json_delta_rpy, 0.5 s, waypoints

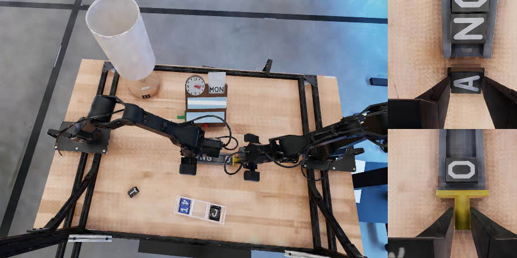R -44 -146 17, 0 50 -86, 100 -1 0, 14. L -42 56 28, 0 -1 -100, -100 1 0, 31. Camera -241 29 905, 34 2 -94, 7 -100 0

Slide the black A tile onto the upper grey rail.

{"right": {"position": {"x": 0.0, "y": 0.1, "z": 0.1}, "grip": 0.00}, "left": {"position": {"x": -0.5, "y": -4.4, "z": -1.8}, "rotation": {"roll": 0.0, "pitch": 0.1, "yaw": 0.2}, "grip": 0.00}}
